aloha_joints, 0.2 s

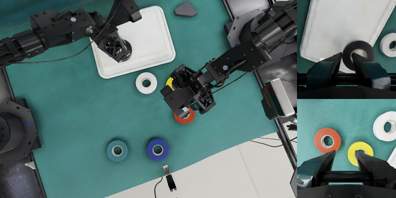R joints 16 -2 40 1 32 0, -101 -132 71, -10 30 -95, 96 29 -1, 44. L joints 16 19 5 0 51 0, 136 7 92, 7 -23 -97, -96 -29 0, 21. Camera -124 -6 719, 9 -3 -100, -36 -93 0
[0.277, 0.330, 0.083, -0.008, 0.888, -0.001, 0.30, 0.284, -0.035, 0.706, 0.024, 0.556, 0.006, 0.62]

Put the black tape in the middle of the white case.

[0.324, 0.438, -0.114, -0.010, 0.944, 0.004, 0.00, 0.340, 0.030, 0.668, 0.020, 0.560, 0.011, 0.63]
